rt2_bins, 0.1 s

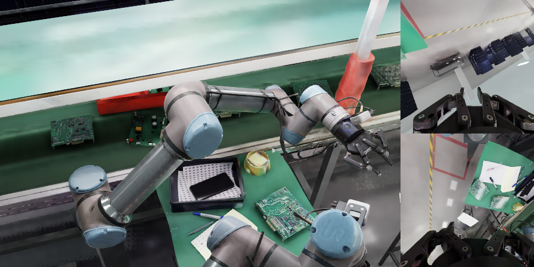R 368 -366 416, 48 3 -88, -1 100 2, 88. L 699 -202 336, 0 -99 -13, 88 -6 47, 38. Camera -145 -543 1292, 37 56 -74, 84 -55 0

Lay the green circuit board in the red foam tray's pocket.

0 128 128 128 128 128 128 0 126 127 125 124 120 122 144
